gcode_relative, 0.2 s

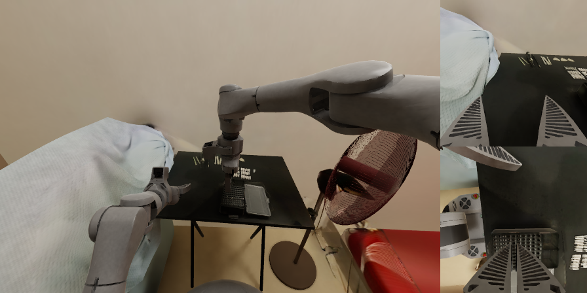R 419 -8 90, 1 0 -100, 99 -14 1, 7. L 441 216 83, 84 0 -54, 0 -100 0, 119. Base. Camera -116 26 598, 86 0 -50, 0 -100 0

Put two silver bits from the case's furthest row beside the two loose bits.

T1 G91 G1 X-3.1 Y-0.1 Z-2.5 A0.1 B0.5 C0.3 S8.0
